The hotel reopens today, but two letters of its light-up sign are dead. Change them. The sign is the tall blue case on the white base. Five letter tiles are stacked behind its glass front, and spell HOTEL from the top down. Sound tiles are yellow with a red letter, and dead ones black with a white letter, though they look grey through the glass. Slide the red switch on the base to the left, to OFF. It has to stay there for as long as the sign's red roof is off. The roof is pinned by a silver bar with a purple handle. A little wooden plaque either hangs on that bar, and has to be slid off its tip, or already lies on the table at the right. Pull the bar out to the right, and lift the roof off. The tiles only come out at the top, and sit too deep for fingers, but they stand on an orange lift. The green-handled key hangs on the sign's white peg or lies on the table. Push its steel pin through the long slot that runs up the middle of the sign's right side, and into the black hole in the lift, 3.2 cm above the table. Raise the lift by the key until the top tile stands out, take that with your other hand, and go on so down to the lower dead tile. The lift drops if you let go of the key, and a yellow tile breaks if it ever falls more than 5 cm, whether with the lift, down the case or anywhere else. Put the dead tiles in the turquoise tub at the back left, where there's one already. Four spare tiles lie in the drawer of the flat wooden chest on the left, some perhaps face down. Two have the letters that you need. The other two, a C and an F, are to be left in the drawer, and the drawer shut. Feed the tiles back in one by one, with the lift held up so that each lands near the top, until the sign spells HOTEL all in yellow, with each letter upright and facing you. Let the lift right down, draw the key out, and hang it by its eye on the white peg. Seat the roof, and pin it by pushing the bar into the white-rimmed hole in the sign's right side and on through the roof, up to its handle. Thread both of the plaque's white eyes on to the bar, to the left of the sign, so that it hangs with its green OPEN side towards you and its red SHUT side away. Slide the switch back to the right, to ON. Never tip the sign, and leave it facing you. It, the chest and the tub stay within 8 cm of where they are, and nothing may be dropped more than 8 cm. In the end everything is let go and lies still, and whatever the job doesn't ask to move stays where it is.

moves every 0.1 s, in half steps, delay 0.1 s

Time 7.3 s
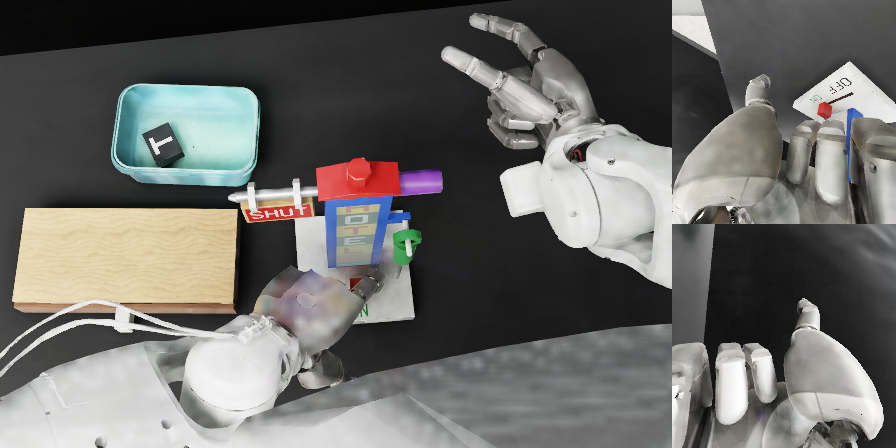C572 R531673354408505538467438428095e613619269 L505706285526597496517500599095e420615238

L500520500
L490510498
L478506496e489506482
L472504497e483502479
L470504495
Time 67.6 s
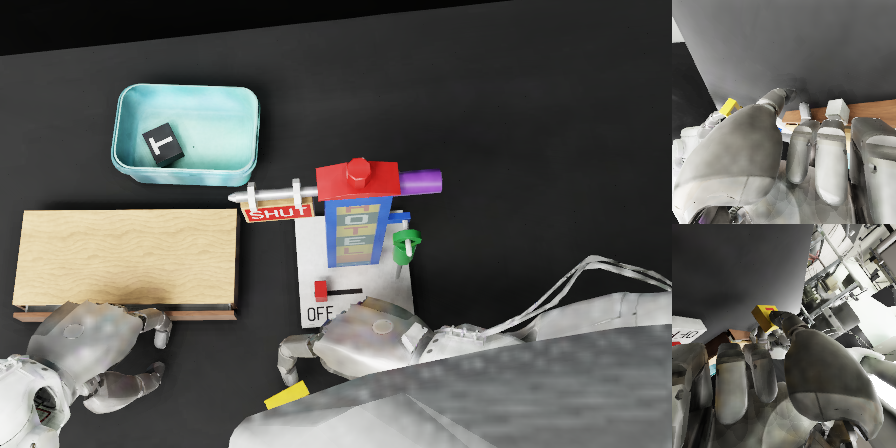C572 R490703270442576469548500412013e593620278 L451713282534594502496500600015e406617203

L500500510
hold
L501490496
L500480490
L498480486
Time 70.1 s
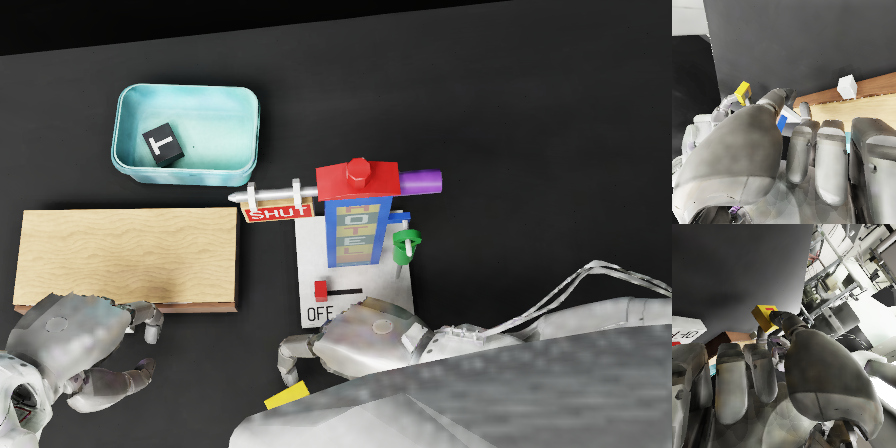C572 R491703270442575469548500412013e595621276 L452701280534594502496500600015e403609199

L498494502
L498496502
hold
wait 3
R500512502
R500524502
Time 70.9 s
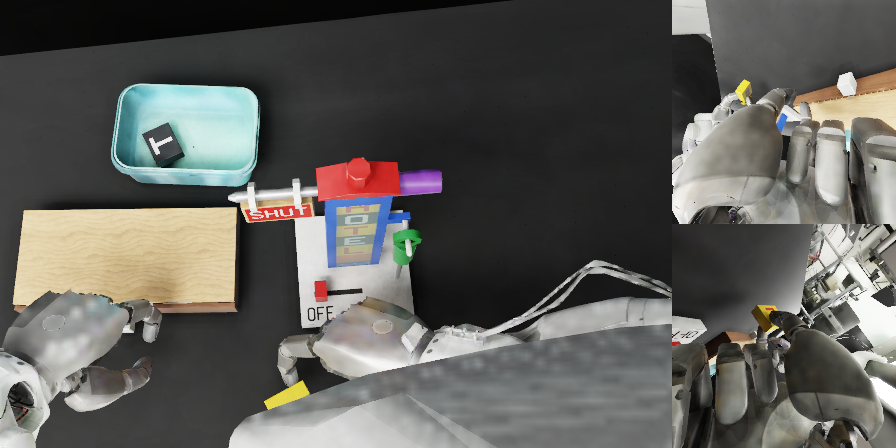C572 R491704270443576469548500412013e594622276 L452700280534594502496500600015e403609198

R496528497
R496518497
R498516498
R500520500
R498516498
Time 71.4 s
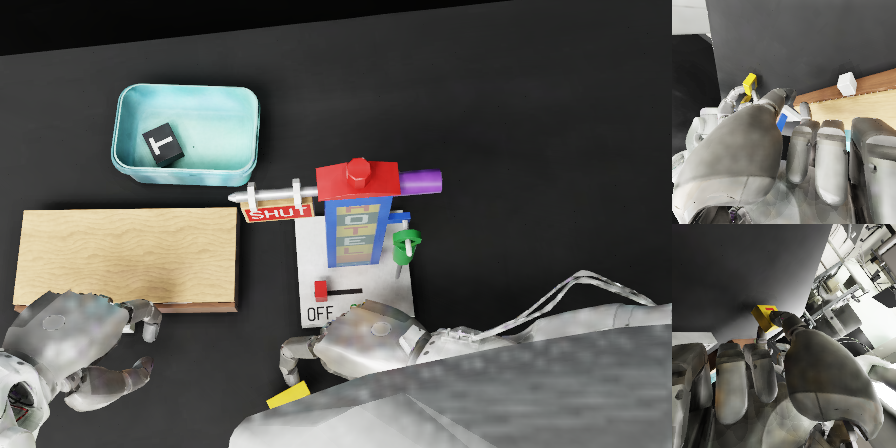C572 R491711270443576469548500412013e592625274 L452700280534594502496500600015e403609198

R498510498
R498504500500498500522
R498500500500498500522
R498498500500500500511
hold
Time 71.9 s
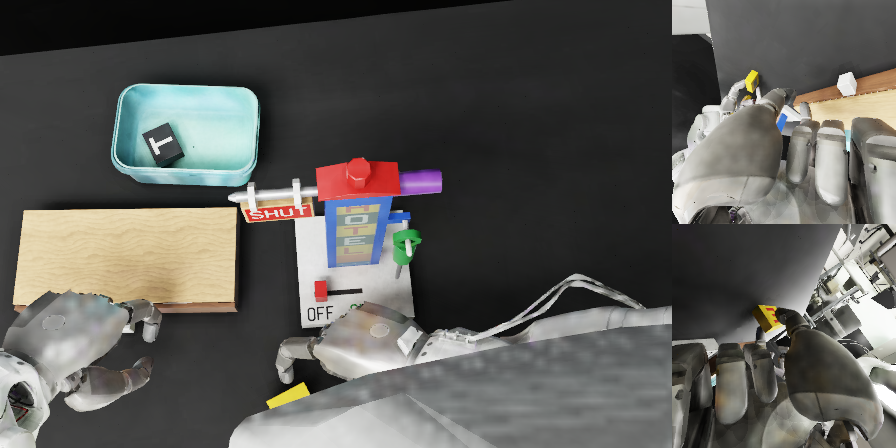C572 R490712270443576469548500412029e592625274 L452700280534594502496500600015e403609198

hold
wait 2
R508478503
R515456507
R520450514
R518450513
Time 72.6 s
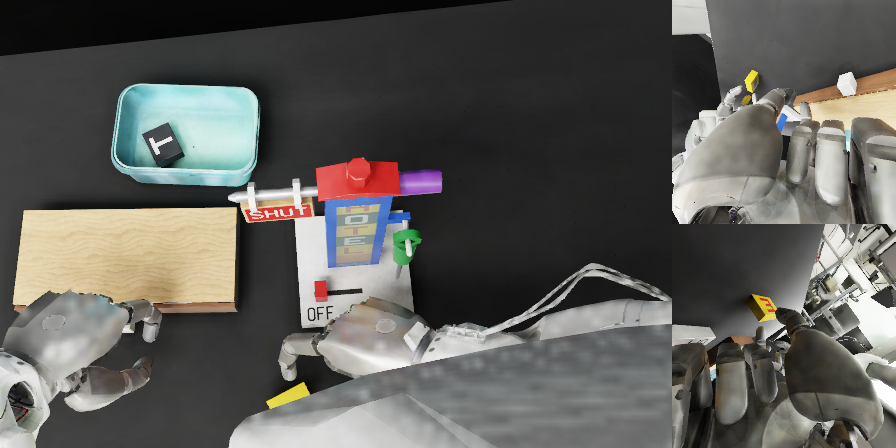C572 R493704271443576468549500413029e595622275 L452700280534594502496500600015e403609198

R511472508
R503494505
hold
hold
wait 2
L515468521499500506520
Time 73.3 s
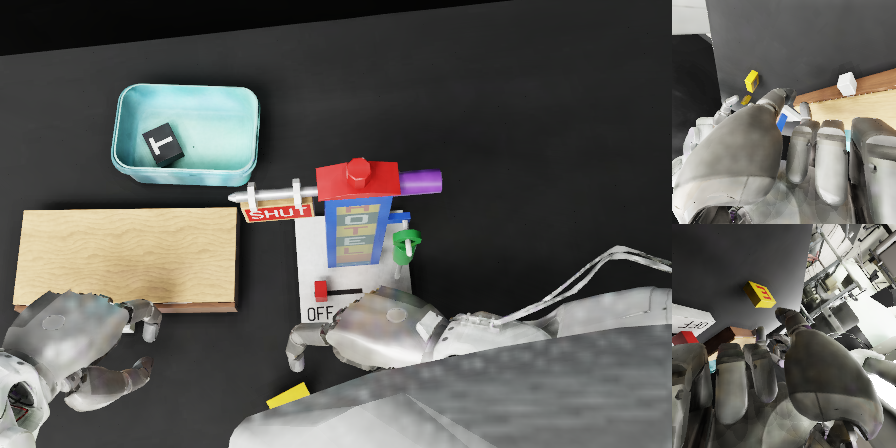C572 R494701272443576469548500412029e598619276 L452700280534594502496500600015e403608199

L529438542498498512520
L534426552502496514511
L536428553502496514500
L534428552500498514500
L536428553500498514500
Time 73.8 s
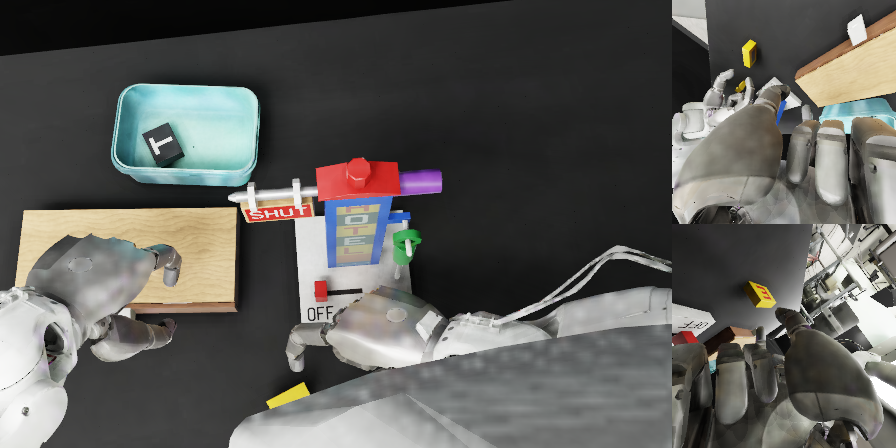C572 R494701272443576469548500412029e598619276 L460682292522598501493501600033e403608205

L536428553500496514500
L536428551500496514500
L538426553500498514500
L538426553500498514500
L523458530501498508500
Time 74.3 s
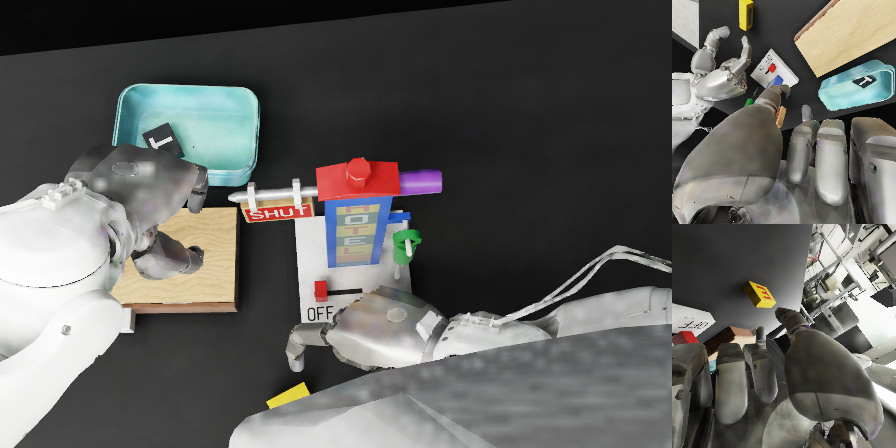C572 R494701272443576469548500412029e598619276 L469663306508600500490501599033e406611216

L509488510
hold
hold
R506488501500500500513 L512506500
R512478502500500500513 L522510502
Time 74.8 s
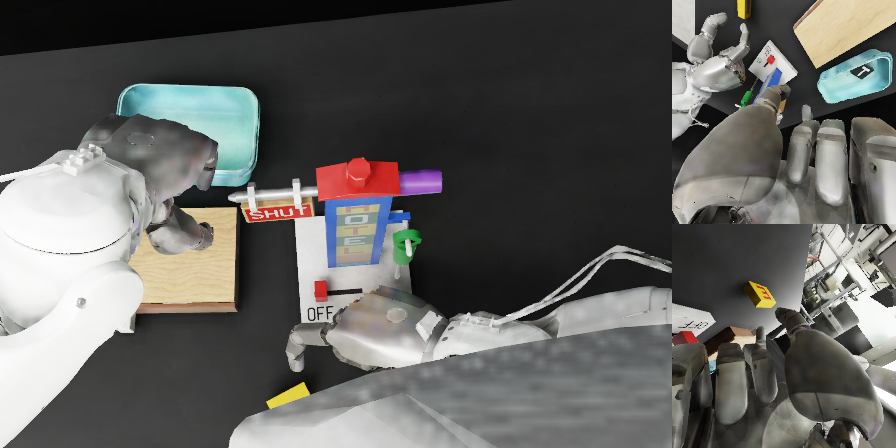C572 R494700272443576468548500413035e599618277 L471662307507600500490500599033e409612220

R513474504500502500507 L526512502
R510480504 L520510501
R510482504 L522506502
R512478502 L526504504
R513474504 L524504502
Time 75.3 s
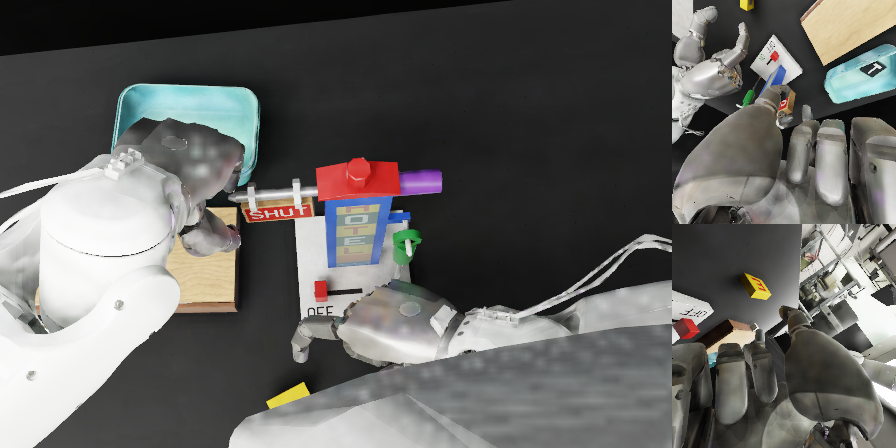C572 R497694272443576469548500412041e603614277 L477664308507600501490500599033e411616223

R513474504 L522502502e517524507
R511478504 L518502501e515526505
R511480506 L510504500500498500486
R513478506500502500500 L502502500500498500486
R513476506 L500500500500500500481
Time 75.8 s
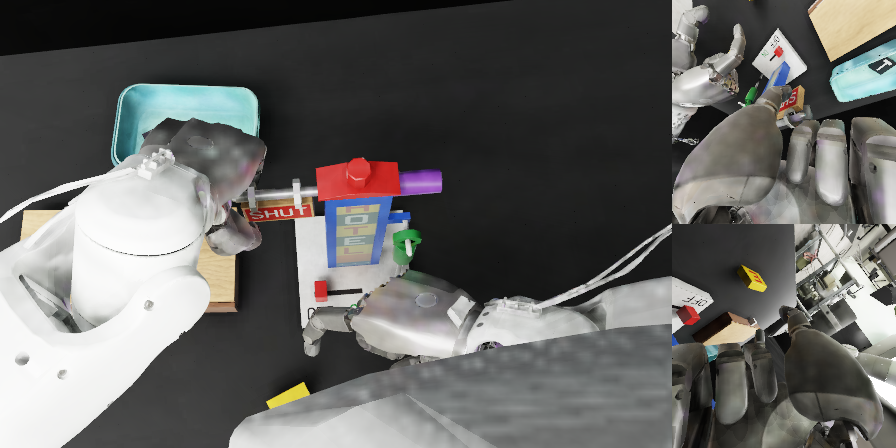C572 R500688274442576469547500412041e608609276 L480664308507600501489500599021e414619225

R513478506 L500500500500500500489
R513478506
R513476506500502500500 Le507514495
R515476507 Le507516493
R515476507
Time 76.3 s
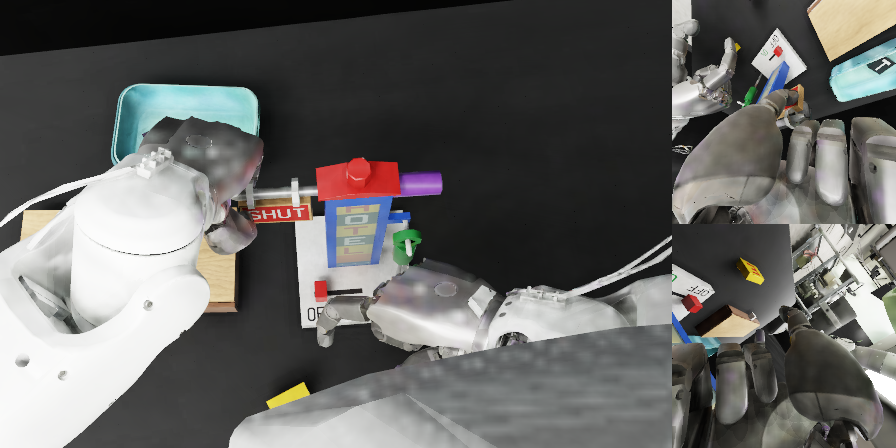C572 R504681275442576470546500411041e613605275 L480664308507600501489500599009e414620224

R509482506
R509484508 L492496501
R513480508 L484492499
R514478511500502500500 L478494498
R514478511 L474498498
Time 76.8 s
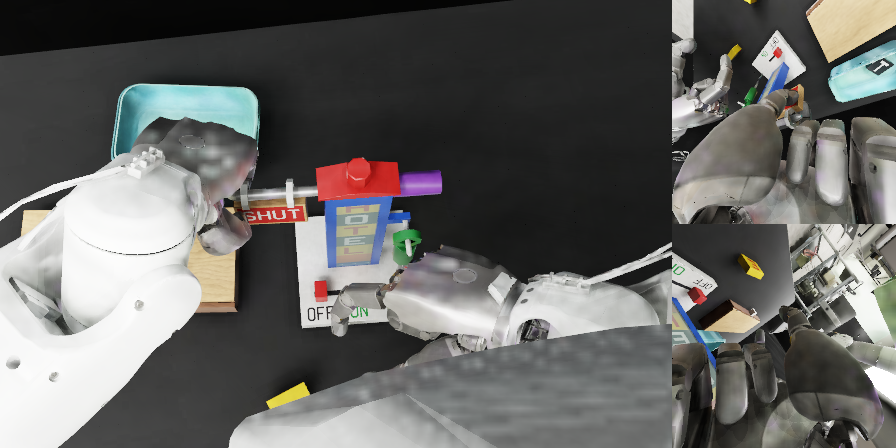C572 R507677277442576470546500411041e617601273 L478664308507600500489500599009e413620223

R514476511 L474498498e493504481
R514476511 L474500500e495506481
R511484508 L482502497
R511484508500502500500 L482500499
R511480508 L482500499
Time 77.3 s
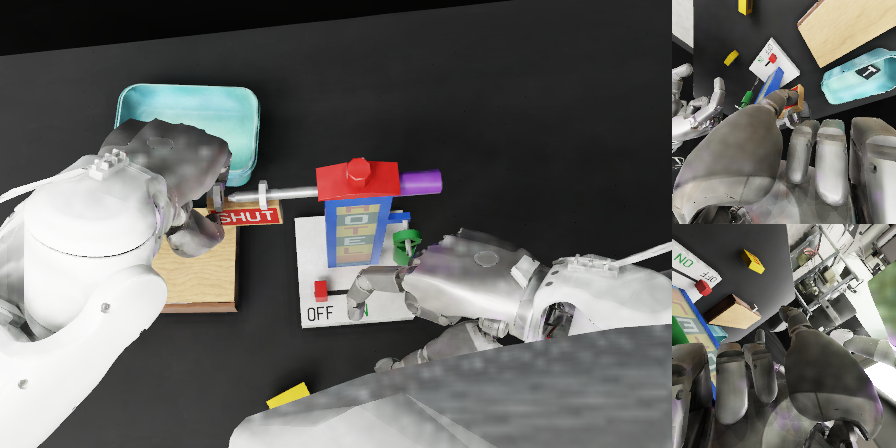C572 R511671280442576471545500411041e622597270 L472663307507600500489500599009e411619219

R514480511 L480500499
R514480513 L480500499
R514478515 L480500501
R514478513500502500500 L480500501
R514480513 L484498499
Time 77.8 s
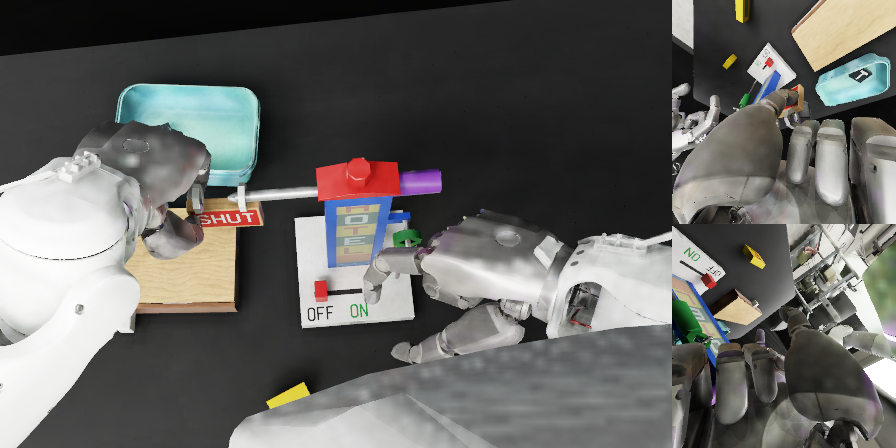C572 R514666283442576471544500410041e625595267 L467663307507600500489500599009e409617217

R514480513 L486498500
R514478513 L486500500
R514478515500502502500 L486500500e500508488
R510486510 L490500500e502510490
R510488510500502500500 L490502496
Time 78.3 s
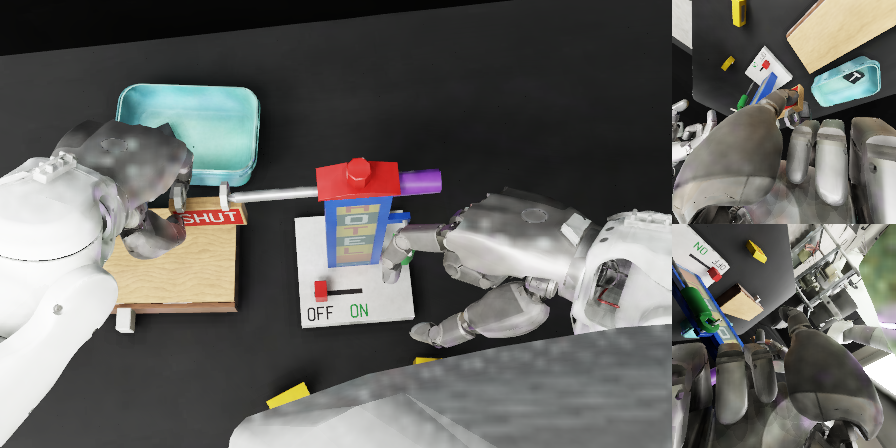C572 R518661286441576472543500410041e629592264 L464663306507600500489500599009e408616215

R512484514500504500500 L488500498
R513480518500504500500 L486500500
R511482516500504500500 L486500500
R512482514500504500500 L490498498
R513482516500504500500 L494496497
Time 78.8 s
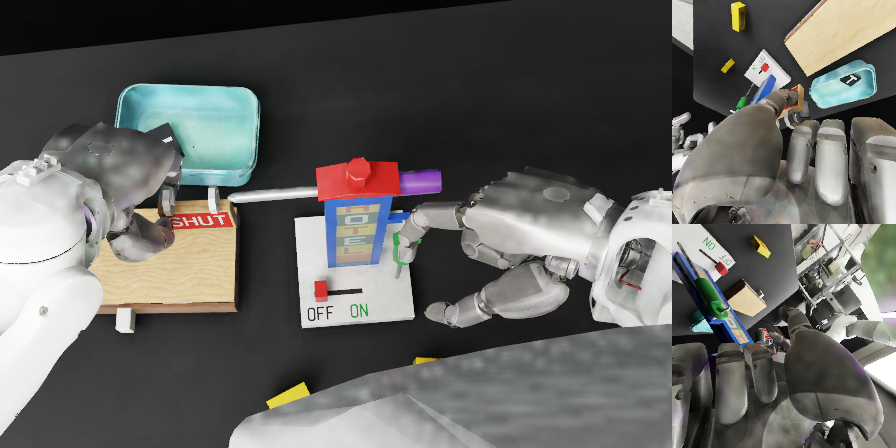C572 R521657290441576474540500408041e632590261 L462663306507600500489500599009e407615213

R513480518500506500500 L497494495
R513480516 L495494495
R510488512 L494498497
R508488514500506500500 L496498497
R509486518500508500500 L497496495
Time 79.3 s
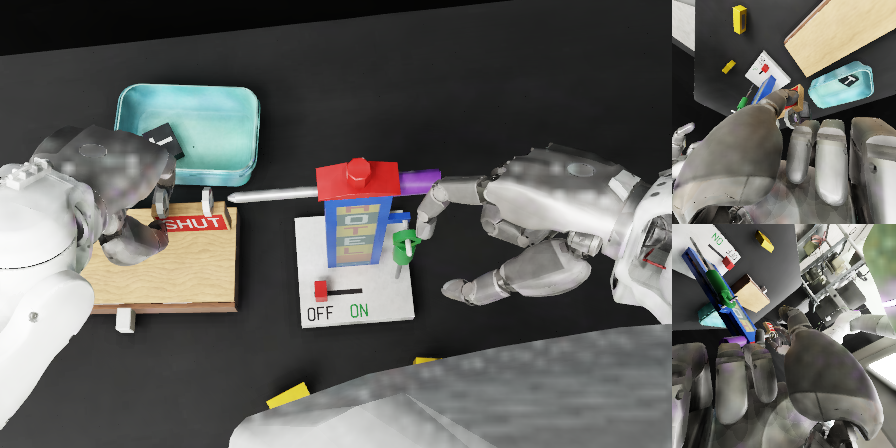C572 R524653294440577477536500407041e634589258 L461662305507600500489500599009e407614212

R510486522500508498500 L495494495
R510486524500508498500 L495494495
R508484522500508500500 L495494495
R510484522500508500500 L495494495
R508488515 L495496495
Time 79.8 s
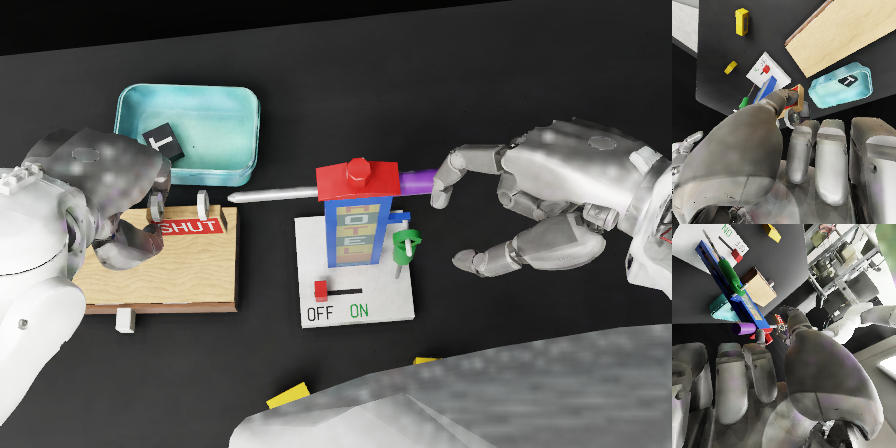C572 R526649300439577481529499404041e635588257 L460661304507600501489500599009e406613211

R504494513500504500500 L496498497
R502496514500506500500 L496498497
R499494518500508500500
R499494520500508500500 Le505512497
R499494518500508498500 Le505512497
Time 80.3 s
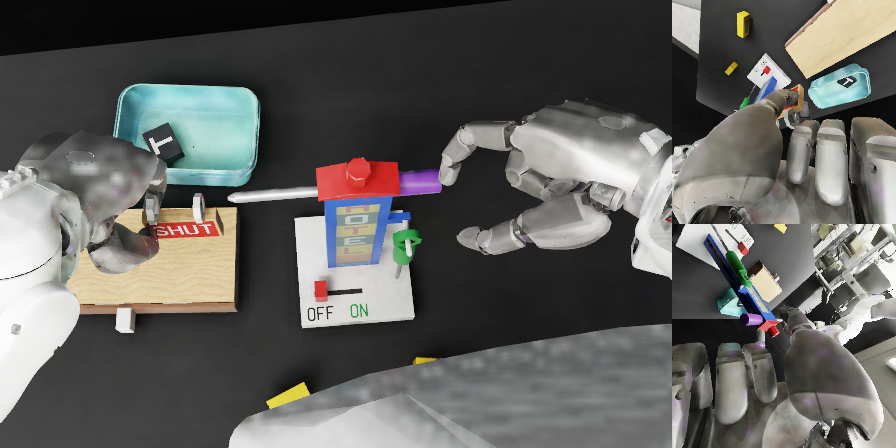C572 R527648304439578485524499403041e635587257 L459660303507600501489500599009e406613210

R499496516500506498500
R500496512500504500500
R496498510500504500500
R494502509500506500500
R492502509
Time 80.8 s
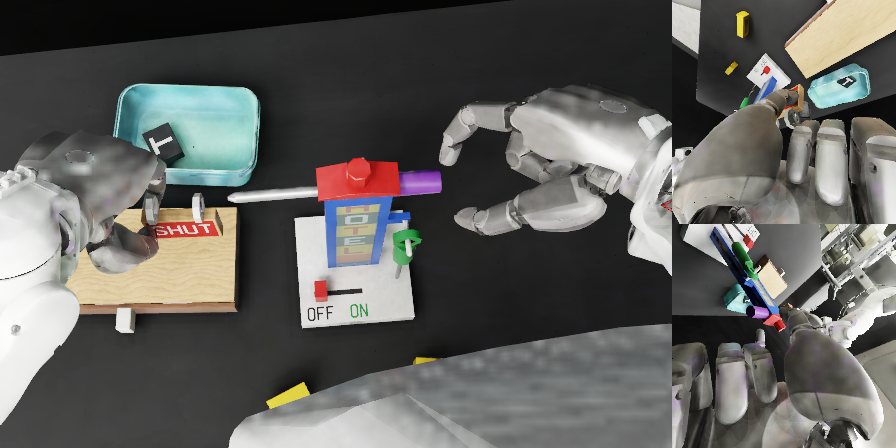C572 R526648308439578488519500402041e634587258 L459660303507600501489500599009e406614210

R492502509500504500500
R494502509
R495502507500504500500
R495502505
R495502503500504500500
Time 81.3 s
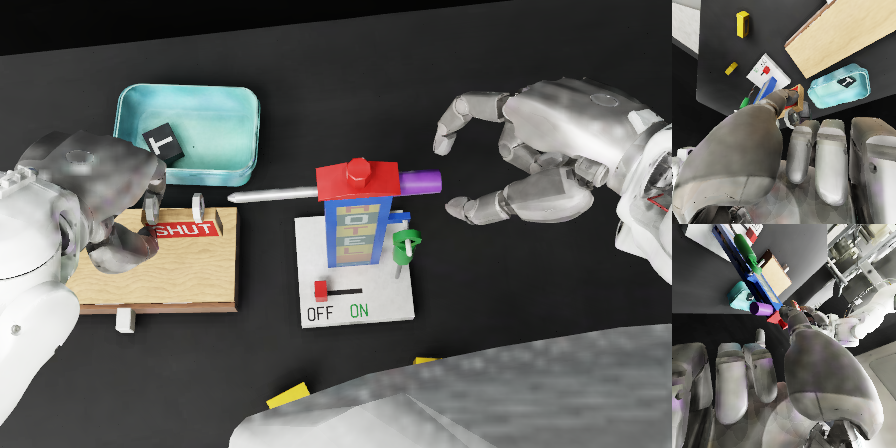C572 R525648310439578490516500401041e632587260 L459660303507600501489500599009e406614210

R495502505e492490509
R495500505e492490509
R495496505502502500500
R495500503
R495502503500502500500
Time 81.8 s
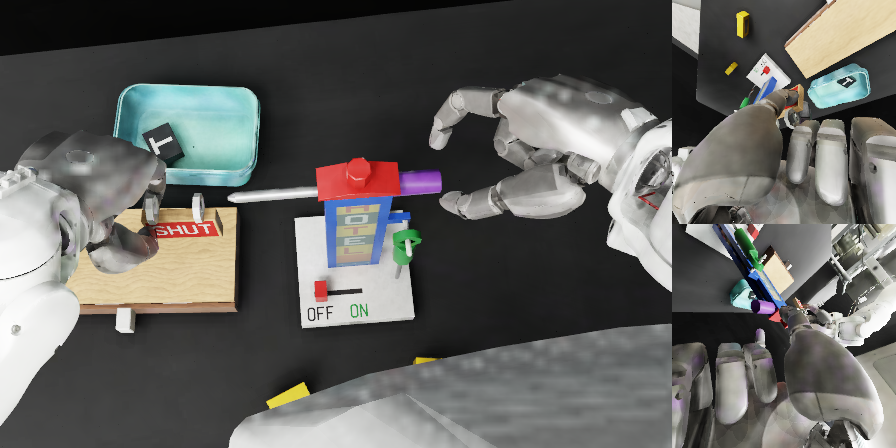C572 R524649311439579492513500401041e631586262 L459660303507600501489500599009e406614210

R495502505
R495502505500504500500
R495502505
R495500503
R497500504498502500500
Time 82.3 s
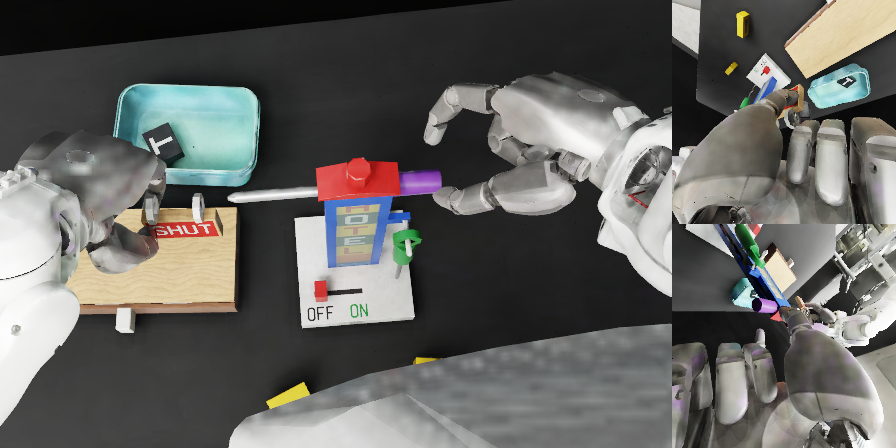C572 R523649312439579493511500401041e630586263 L459660303507600501489500599009e406614210

hold
hold
hold
hold
R496504499500500500489 L497508493500510500500
R492506499500500500489 L492518486502518500500
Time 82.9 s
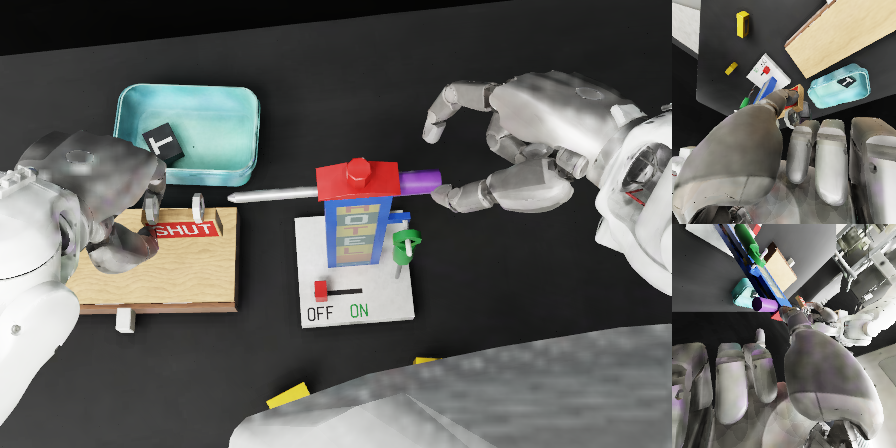C572 R522649313439579493510500401038e629586264 L460661302507600500492500600009e406613209

R490508498500500500495 L487520484502520500500
R490506498 L488518486500516500500
R490506498 L490516486500516500500
R488508498 L491518484500518500500
R488508498 L487520484500518500500
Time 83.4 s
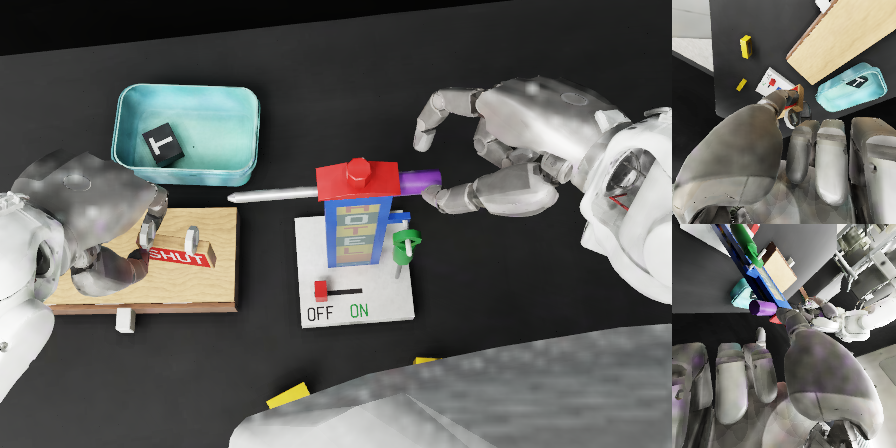C572 R520651312439579493510499401032e627587266 L457666298507600500510499600009e404610206

R490508498 L488516486502516500500
R494506499 L490516486502516500500
R496506499 L491520484500518500500
R498508502e493492507 L489520484500520500500
R498506500e493490507 L490516488502516500500
